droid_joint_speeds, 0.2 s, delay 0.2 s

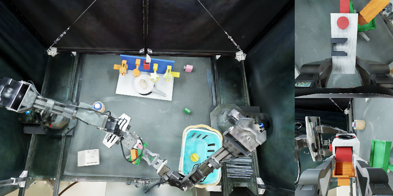R joints 46 23 14 -88 78 34, -170 -10 180, 57 81 -16, -4 -17 -98, 31. L joints -13 -1 18 -3 56 22, -97 85 162, -11 -28 -95, -83 56 -7, 40. Camera -192 -20 1043, 30 0 -95, 3 -100 1

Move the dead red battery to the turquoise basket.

[-0.04, -0.67, -0.30, 1.34, 0.25, -0.63, 1.00, 0.00, 0.00, 0.00, 0.00, 0.00, 0.00, 1.00]
